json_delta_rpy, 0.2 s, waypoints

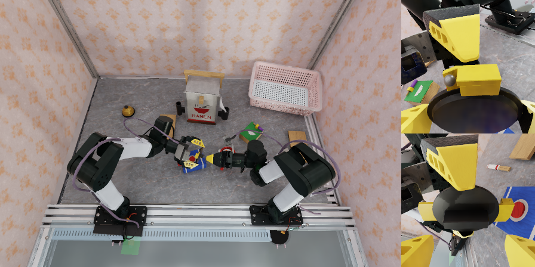R 198 -45 124, 13 99 -11, 44 -16 -88, 61. L 211 1 127, -23 -94 -25, -81 33 -49, 70. Camera -165 -1 939, 50 -1 -86, 0 -100 1

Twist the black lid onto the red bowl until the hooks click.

{"right": {"position": {"x": 5.6, "y": 9.4, "z": 3.5}, "rotation": {"roll": 1.1, "pitch": -0.7, "yaw": -1.5}}, "left": {"grip": 0.64}}
